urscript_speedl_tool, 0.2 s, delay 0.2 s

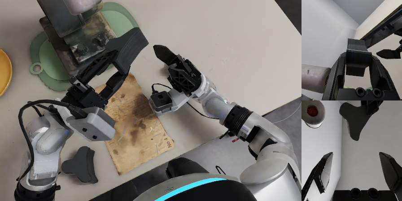R 27 450 239, -60 -80 9, 37 -37 -86, 69. L -53 390 202, 68 -13 72, 50 81 -32, 32. Camera 681, 0 95 32, 100 0 0

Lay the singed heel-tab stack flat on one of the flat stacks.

speedl(in_tool([-0.026, 0.003, -0.010, 0.09, -0.05, -0.06]), a=5) # right
rq_move(37) # right
speedl(in_tool([-0.025, 0.000, -0.043, -0.08, -0.24, 1.50]), a=5) # left
rq_move(255) # left
